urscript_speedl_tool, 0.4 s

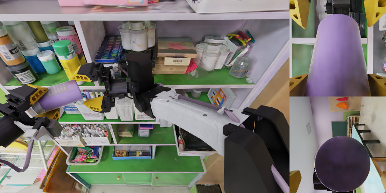R -186 256 296, -100 1 -10, 1 100 -1, 94. L -267 258 258, 42 1 91, 1 100 -2, 64. Camera 617, 0 69 73, 100 1 0

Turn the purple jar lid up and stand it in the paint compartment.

speedl(in_tool([-0.003, 0.000, 0.038, 0.00, 0.00, 0.00]), a=5) # right
rq_move(0) # right
speedl(in_tool([0.000, 0.000, 0.000, 0.00, 0.00, 0.00]), a=5) # left
rq_move(117) # left
